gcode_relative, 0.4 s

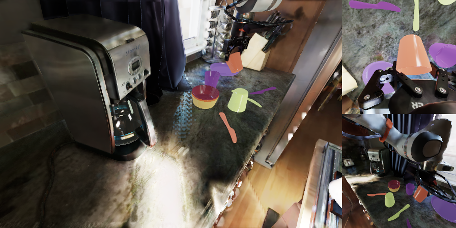R 580 -294 140, 3 -3 -100, 36 93 -2, 76. Camera 258 541 428, 52 -60 -61, -75 -67 1

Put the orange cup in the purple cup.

G91 G1 X15.7 Y24.9 Z20.2 A-4.9 B-11.0 C-10.2 S35.6
